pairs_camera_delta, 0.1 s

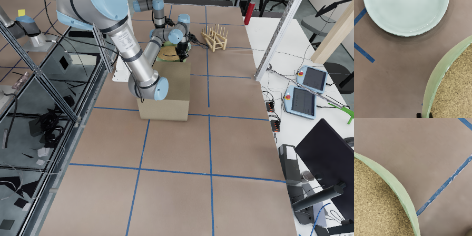R 30 -429 1349, -5 54 84, 61 68 -41, 7. L -122 -593 1463, 2 60 80, 62 63 -48, 10. Camera 996, 1 -57 -82

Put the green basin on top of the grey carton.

R: position x=+0 y=-14 z=-20 rotation rx=+0.4 ry=-0.1 rz=-0.1 grip=-7 | L: position x=+2 y=-11 z=-23 rotation rx=-0.4 ry=+0.1 rz=-0.1 grip=-10
